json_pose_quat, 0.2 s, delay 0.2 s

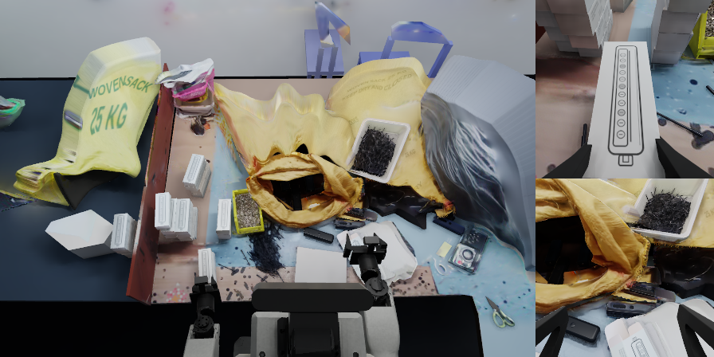R 447 -247 235, 94 0 -34, 1 -100 1, 89. L 343 302 76, 86 12 -49, 14 -99 -1, 41. Camera 55 57 1388, 47 1 -88, 0 -100 -1
{"right": {"position": [0.447, -0.247, 0.235], "rotation": [0.001, 0.819, 0.005, 0.573], "gripper": 0.089}, "left": {"position": [0.343, 0.302, 0.076], "rotation": [0.038, -0.861, -0.059, -0.504], "gripper": 0.041}}

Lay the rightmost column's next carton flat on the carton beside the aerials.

{"left": {"position": [0.345, 0.302, 0.063], "rotation": [0.039, -0.858, -0.058, -0.508], "gripper": 0.035}}
